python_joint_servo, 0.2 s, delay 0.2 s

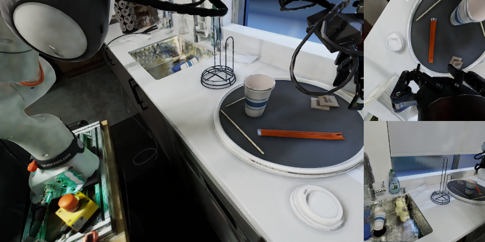R joints -38 48 24 -58 -19 106 19, 706 -318 170, 3 -3 -100, 59 80 -1, 83. Camera 271 -492 464, 19 71 -68, 91 -39 -16
arm.servo_j([-0.658, 0.833, 0.420, -1.016, -0.334, 1.845, 0.337])
arm.gripper.move(0.083)

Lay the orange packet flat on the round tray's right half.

arm.servo_j([-0.675, 0.786, 0.430, -1.033, -0.309, 1.789, 0.327])
arm.gripper.move(0.084)
